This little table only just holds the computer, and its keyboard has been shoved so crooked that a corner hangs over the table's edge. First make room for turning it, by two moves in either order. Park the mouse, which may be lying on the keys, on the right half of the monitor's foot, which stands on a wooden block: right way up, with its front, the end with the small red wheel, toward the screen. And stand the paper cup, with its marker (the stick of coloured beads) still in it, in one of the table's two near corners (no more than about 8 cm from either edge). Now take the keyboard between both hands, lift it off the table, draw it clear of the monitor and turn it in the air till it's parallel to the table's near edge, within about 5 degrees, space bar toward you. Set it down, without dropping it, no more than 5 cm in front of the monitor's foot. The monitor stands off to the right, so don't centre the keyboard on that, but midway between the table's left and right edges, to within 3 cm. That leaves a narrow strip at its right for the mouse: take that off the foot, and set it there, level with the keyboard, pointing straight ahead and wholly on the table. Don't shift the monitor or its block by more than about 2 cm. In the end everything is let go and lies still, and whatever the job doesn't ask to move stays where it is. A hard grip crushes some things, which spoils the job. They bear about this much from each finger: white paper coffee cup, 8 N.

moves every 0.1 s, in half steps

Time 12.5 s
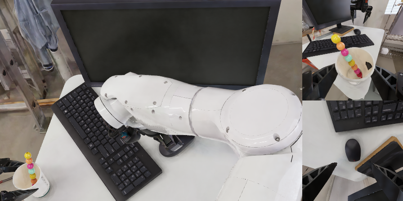C552 R486695369528593523452493587084e526603311 L393697342577556531535502407066e338648245

R498504502504488485500 L496516501
R492506499502486486500 L500516500
R492506499501490490500 L500514500
R494506499501490490500 L498508500
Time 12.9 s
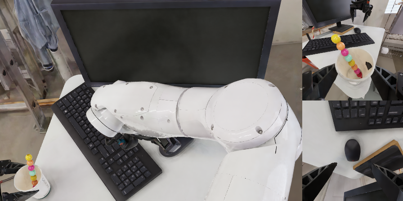C552 R484696369534590527445495583084e521601313 L393700342577556530535502406066e339648245

R494506501500490488500
R496504501501492492500e479486507 L500502500500500500518
Re490486501 L500502500500500500518
R504496503 L500502500500500500511
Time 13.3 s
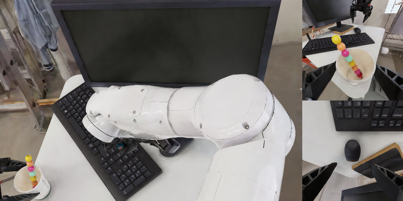C552 R484697368536589529441497581084e518600314 L393700342577556530535502406083e339648245

hold
hold
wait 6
R504518503
R509534507
